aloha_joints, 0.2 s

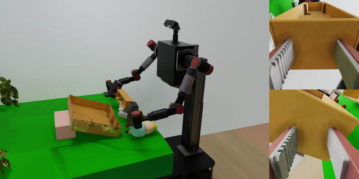R joints 130 -78 -99 -39 100 97 -46, 420 -126 179, -6 100 -6, 58 -2 -82, 28. L joints -119 -80 103 -54 -103 94 20, 434 165 186, -15 -99 -3, -19 0 98, 39. Camera 946 1677 905, -32 -88 -34, -94 34 0
[-2.085, -1.390, 1.804, -0.940, -1.806, 1.638, 0.343, 0.56, 2.276, -1.353, -1.726, -0.687, 1.751, 1.686, -0.806, 0.40]

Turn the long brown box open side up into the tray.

[-2.214, -1.423, 1.836, -0.761, -1.749, 1.722, 0.526, 0.56, 2.354, -1.347, -1.770, -0.656, 1.706, 1.727, -0.913, 0.40]
